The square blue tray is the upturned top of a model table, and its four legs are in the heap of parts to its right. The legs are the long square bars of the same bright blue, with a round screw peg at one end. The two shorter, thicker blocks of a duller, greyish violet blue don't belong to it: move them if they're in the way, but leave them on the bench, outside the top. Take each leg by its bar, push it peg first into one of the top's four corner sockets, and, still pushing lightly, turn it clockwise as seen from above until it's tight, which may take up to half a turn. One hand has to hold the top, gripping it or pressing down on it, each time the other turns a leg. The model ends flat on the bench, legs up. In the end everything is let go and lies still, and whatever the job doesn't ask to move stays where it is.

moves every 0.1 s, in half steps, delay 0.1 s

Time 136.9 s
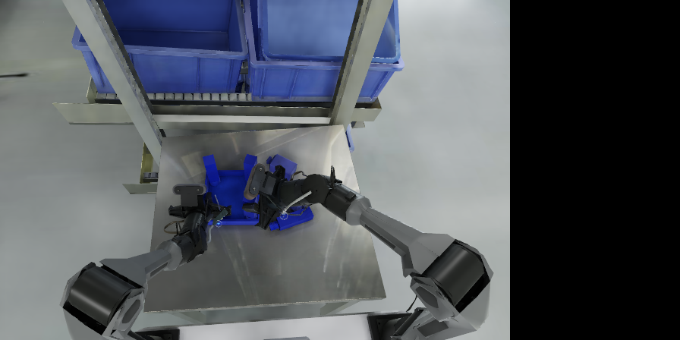C560 R495682330435571525465501406031 L463705344501558581400501501006

R508530501496544494490 L500492504
R508530501494538496490 L500492504
R508528499494536496490 L500492504
R508528499494532496490 L500494504
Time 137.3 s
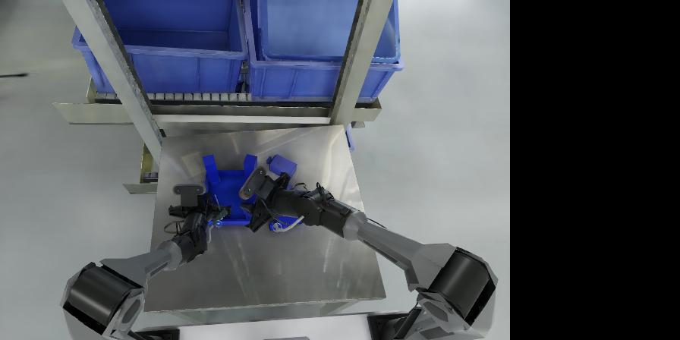C560 R496683331442571540444501417031 L463705344501558581400501501006

R508528499494532496490 L500494504
R510528497494532496490 L500492504
R510528497492534495490 L500492504
R510528497492540495490 L500494504
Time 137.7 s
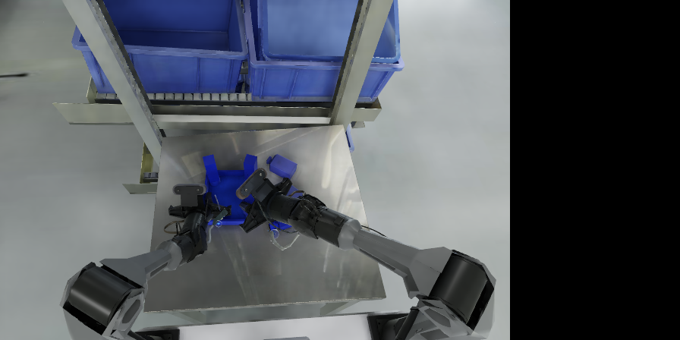C560 R496683331449571548432501427031 L463705344501558581400501501006

R510528497492544495490 L500492504
R512528497492552495490 L500492504
R512528497492556495490 L500494504
R512526497492558497490 L500492504
